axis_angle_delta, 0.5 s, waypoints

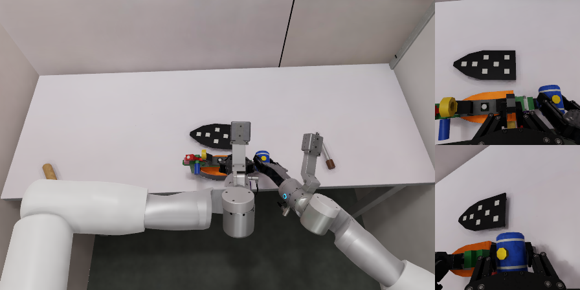R 508 -131 89, 77 33 -55, 1 -86 -51, 40. L 492 -50 144, 75 -4 -66, -4 -100 2, 12. Camera 147 -7 867, 47 1 -88, 0 -100 -1

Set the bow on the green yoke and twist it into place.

right gripper: 0.0
left position: 0.5 0.0 0.0; rotation: 0.37 -0.19 0.91 2.8; gripper: 0.0
